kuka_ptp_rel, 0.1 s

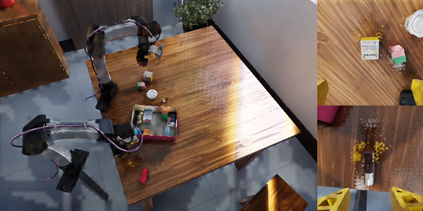R joints 32 83 52 -52 -1 -12, 218 -90 77, 10 9 -99, 69 -72 0, 40. L joints 47 91 82 -78 4 47, 204 433 173, 9 0 -100, 0 -100 0, 93. Camera 495 -430 1084, -14 53 -84, 97 24 -1

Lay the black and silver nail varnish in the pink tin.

R: PTP_REL {A1 0.09, A2 0.05, A3 -0.68, A4 1.30, A5 0.20, A6 0.16}
R: GRIP(38.7)
